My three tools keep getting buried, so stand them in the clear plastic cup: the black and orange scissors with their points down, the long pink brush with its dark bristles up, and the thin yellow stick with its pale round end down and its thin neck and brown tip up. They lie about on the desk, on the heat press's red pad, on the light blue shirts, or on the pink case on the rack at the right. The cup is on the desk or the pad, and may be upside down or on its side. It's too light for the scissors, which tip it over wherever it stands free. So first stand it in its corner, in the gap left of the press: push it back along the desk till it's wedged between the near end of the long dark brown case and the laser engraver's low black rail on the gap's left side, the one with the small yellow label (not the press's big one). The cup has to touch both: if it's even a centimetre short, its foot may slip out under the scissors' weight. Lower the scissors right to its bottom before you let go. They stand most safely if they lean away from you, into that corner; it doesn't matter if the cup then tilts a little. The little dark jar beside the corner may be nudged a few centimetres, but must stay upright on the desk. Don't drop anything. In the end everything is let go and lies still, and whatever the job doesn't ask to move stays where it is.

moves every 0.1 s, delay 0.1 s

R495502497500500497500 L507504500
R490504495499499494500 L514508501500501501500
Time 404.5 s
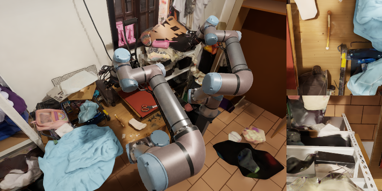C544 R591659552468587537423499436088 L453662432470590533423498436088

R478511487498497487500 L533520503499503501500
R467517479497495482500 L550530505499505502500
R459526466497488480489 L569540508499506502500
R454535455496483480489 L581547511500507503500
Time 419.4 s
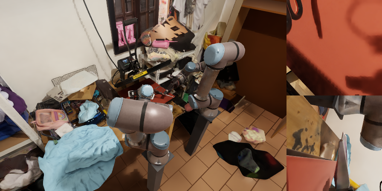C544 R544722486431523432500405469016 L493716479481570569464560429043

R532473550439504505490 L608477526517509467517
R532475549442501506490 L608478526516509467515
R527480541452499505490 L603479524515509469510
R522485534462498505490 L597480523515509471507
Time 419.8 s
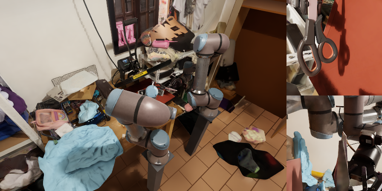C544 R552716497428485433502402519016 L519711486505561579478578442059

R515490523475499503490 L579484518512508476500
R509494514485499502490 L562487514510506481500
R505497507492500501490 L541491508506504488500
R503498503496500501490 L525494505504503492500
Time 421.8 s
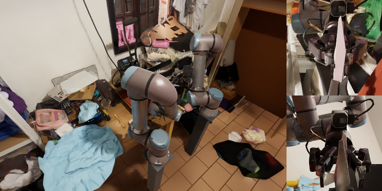C544 R556713504429465439505411545016 L546709498526545585496589454064

L512520535
L509516526
L505510516
L503506509
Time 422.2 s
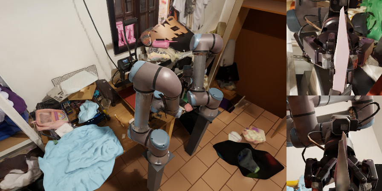C544 R556713504429465439505411545016 L548713506526546585496588453064

L501503505500500500460
L501501503500500500460
L500501502500500500460
hold
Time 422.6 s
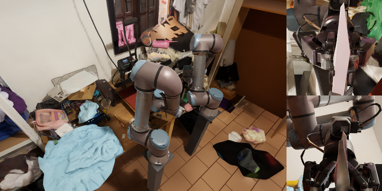C544 R556713504429465439505411545016 L549714508526546585496588453058

L500500500500500500463
L500500500500500500472
L500500500500500500472
L500500500500500500472
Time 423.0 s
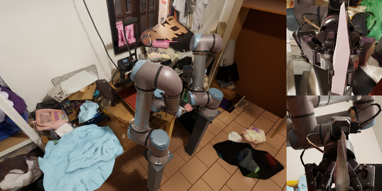C544 R556713504429465439505411545016 L549715508526546585496588453045

R501500500500500500520
R501501501500500500520
R501501501500500500520
R501501501500500500520
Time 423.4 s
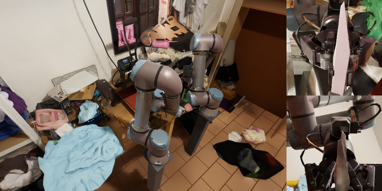C544 R556713504429465439505411545019 L549715508527546585496588453044

R505502504500500500517 L498498496
R508503508 L496496493
R513499516505501499505 L484496483498499503490
R517493523510503498505 L473497474496498505490
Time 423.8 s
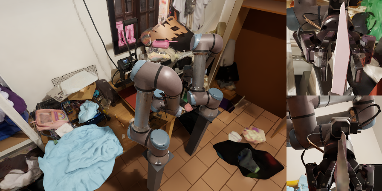C544 R557713505429465439505411545037 L549714507527546585496588453044

R516478528521506496505 L452503464493496510490
R514463532529508494500 L435508457490494513490
R511450534537509493500 L421513451487492517490
R509440535542509491500 L412517448486491519490
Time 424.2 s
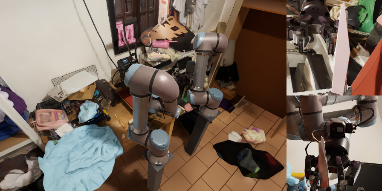C544 R561709511426476437504405532042 L539714500521552583492585449044

R508434537545508490500 L406519446485490520490
R507430538546507490500 L403520444486490521490
R506428540547506489500 L402518444486490522490
R506427542548505489500 L401516443487489522490
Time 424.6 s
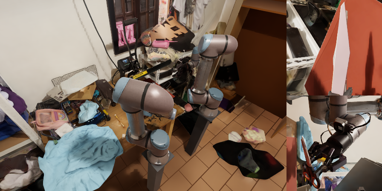C544 R563694520421504439498400496042 L517718487505564577483577438044

R504428546548503488500 L400512444488489523490
R503428549549502487500 L399509445488489523490
R501430553549500486500 L398504448489489524490
R499431556549499486500 L397501450490489525490
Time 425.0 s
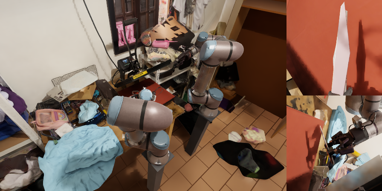C544 R564678532421535449488410457042 L493721474485570570476566429044

R496433560549497485500 L396495455491489527490
R493434564549496484500 L395491460491488528490
R489436569549494482500 L394486469492488530490
R487437572549493481500 L393481477492488532490
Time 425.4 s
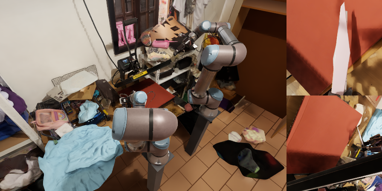C544 R563663546428562467480437425042 L468721463463570562470554421044

R483439576548492480500 L394476489493488534490
R481441579547491479500 L395473498493488536490
R479445578544491479500 L398471511494487537490
R477448575542491479500 L401470521495487538490
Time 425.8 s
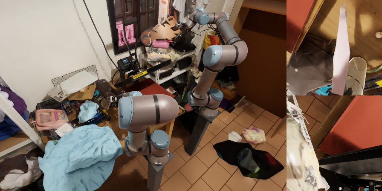C544 R560649564442581492479475405042 L442715460439559553465539415044

R480457562534492483500 L409472530495488537490
R483466550527494486500 L417474535496488535490
R488477533518496491500 L435480531497490529490
R492486520511498494500 L451485527498492523490
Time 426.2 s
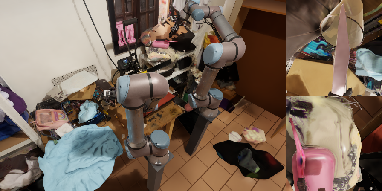C544 R555638579454588514485508402042 L420707466419539544463524410044

R496492510506499497500 L469491517498495515490
R498495505503499499500 L482495510499497509490
R499497502 L490498505499498504490
R499498501 L495499502
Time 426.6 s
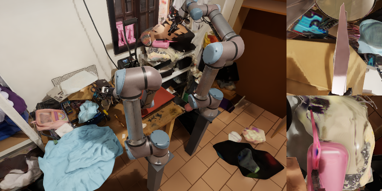C544 R554636583457588520486515402042 L411705471412527539465517408044

L498500501
hold
hold
hold
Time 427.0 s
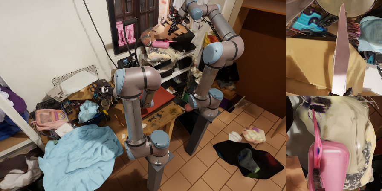C544 R553635583457588520487516402042 L410704472411527538465517408044

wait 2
R498503502498501497500 L499504500501499500490
R496505505498501494500 L497508499501498499490
R490511513495502486500 L495520498501495499490
R485516520493502479500 L493530498500492498490
R479521529491503470500 L493541497499489498490
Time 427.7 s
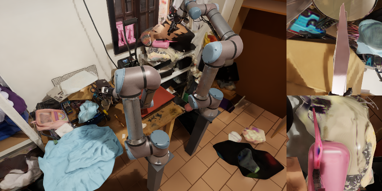C544 R552636585461590518487514402042 L409707471411527536467517407044

R474524535489503464500 L494548498497487498490
R473523536489504463500 L497549498496487498490
R473522536489503463500 L499547498496487499490
R478518529491503470500 L501540498497489498490
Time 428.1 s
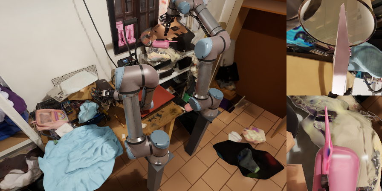C544 R546641592488599511488509401042 L407717471408529527477516404044

R483514523493502476500 L502533497498491498490
R489510515496501484500 L501525497500494496490
R494506509498501490500 L500520496502496495490
R497504504499501495500 L500516496503497495490
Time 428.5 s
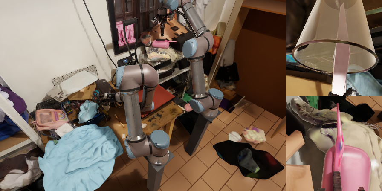C544 R542645598509599505487506401042 L408726470407532519485514402044

R499502502 L499514496503497494490
L499511496502498495490
L499508497502498496490
L499504498502499497490
